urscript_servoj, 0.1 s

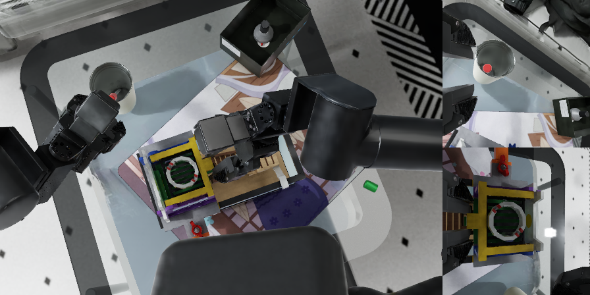R joints -33 -44 58 -132 -4 65 51, 312 -35 184, 0 50 -87, 100 0 0, 22. L joints 76 131 46 -117 80 21 23, 462 132 198, 52 -32 -79, -79 -54 -29, 35. Camera 130 16 1174, 20 -7 -98, -33 -94 0
servoj([-0.5702, -0.7705, 1.0037, -2.3056, -0.0696, 1.1259, 0.8822]) # right
rq_move(188) # right
servoj([1.3276, 2.2909, 0.7943, -2.0480, 1.3960, 0.3671, 0.4075]) # left
rq_move(148) # left

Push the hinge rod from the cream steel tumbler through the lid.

rq_move(255) # right
servoj([1.3373, 2.3290, 0.8005, -2.0268, 1.4040, 0.3798, 0.4274]) # left
rq_move(145) # left
